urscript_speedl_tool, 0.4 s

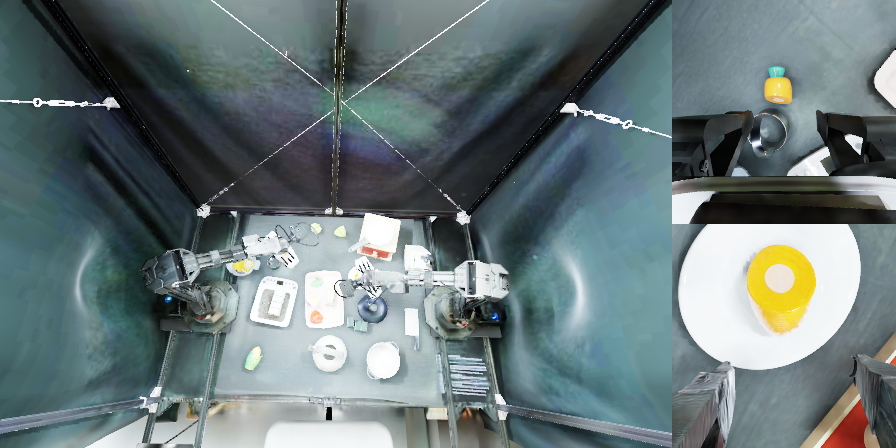R 140 1156 335, -10 95 29, -40 -31 86, 44. L -176 1128 413, 4 97 24, 69 15 -71, 51. Camera 1238, 2 90 44, 100 -2 0

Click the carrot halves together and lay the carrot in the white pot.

speedl(in_tool([0.000, 0.001, -0.001, 0.00, 0.00, 0.00]), a=5) # right
rq_move(77) # right
speedl(in_tool([0.053, -0.050, 0.048, -0.18, -0.23, -0.08]), a=5) # left
rq_move(57) # left
